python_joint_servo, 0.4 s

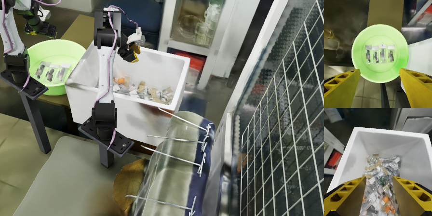R joints 36 136 108 -71 45 102, 410 -69 386, 32 -64 -70, -89 -46 1, 54. L joints 34 91 38 -10 4 7, 276 399 349, 41 20 -89, 44 -90 0, 80. Camera -490 -666 1300, 59 28 -76, 54 -83 12
right.servo_j([0.636, 2.380, 1.879, -1.233, 0.782, 1.788])
right.gripper.move(0.054)
left.servo_j([0.602, 1.585, 0.655, -0.168, 0.069, 0.127])
left.gripper.move(0.080)

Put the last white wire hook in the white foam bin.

right.servo_j([0.635, 2.377, 1.881, -1.234, 0.785, 1.785])
